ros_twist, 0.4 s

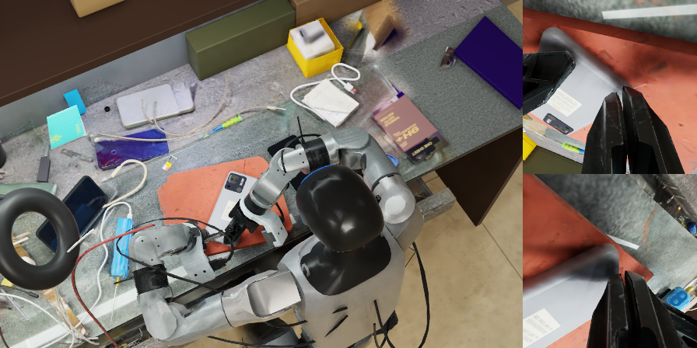R 197 128 33, -5 61 -79, -54 65 54, 0. L 224 163 32, 20 -45 -87, 23 88 -41, 0. Camera -350 347 1431, 41 -22 -88, -48 -88 0

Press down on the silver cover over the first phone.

right_twist: {linear: {x: 0.000, y: -0.005, z: -0.013}, angular: {x: -0.02, y: 0.00, z: -0.01}}
right_gripper: {position: 0.000}
left_twist: {linear: {x: -0.003, y: 0.001, z: -0.007}, angular: {x: 0.02, y: 0.03, z: -0.01}}
left_gripper: {position: 0.000}
